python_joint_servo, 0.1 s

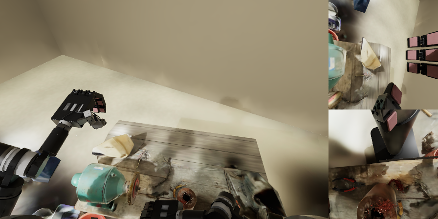R joints 113 -87 -144 -74 51 43 -42, 204 -24 96, -69 37 -62, 71 17 -68, 117, tips -37 84 168, 69 209 226, 66 235 199, 65 256 169. L joints 61 66 107 111 0 -39 151, 603 298 440, 43 -84 -33, -82 -51 25, 65, tips -26 -97 159, -18 -165 176, -26 -185 150, -24 -204 122. Torso joints 266. Base. Camera 109 1 985, 71 0 -71, 0 -100 0
right.servo_j([1.968, -1.524, -2.515, -1.299, 0.894, 0.754, -0.728])
right.gripper.move(0.117)
right.move_thumb(-0.037, 0.084, 0.168)
right.move_index(0.069, 0.209, 0.226)
right.move_middle(0.066, 0.235, 0.199)
right.move_ring(0.065, 0.256, 0.169)
left.servo_j([1.072, 1.146, 1.875, 1.933, 0.004, -0.675, 2.628])
left.gripper.move(0.065)
left.move_thumb(-0.026, -0.097, 0.159)
left.move_index(-0.018, -0.165, 0.176)
left.move_middle(-0.026, -0.185, 0.150)
left.move_ring(-0.024, -0.204, 0.122)
torso.move(0.266)
base.move(0.000, 0.000, 0.000)

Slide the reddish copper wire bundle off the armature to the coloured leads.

right.servo_j([1.988, -1.522, -2.534, -1.282, 0.942, 0.754, -0.764])
right.move_index(0.068, 0.209, 0.226)
left.gripper.move(0.064)
left.move_ring(-0.025, -0.204, 0.122)
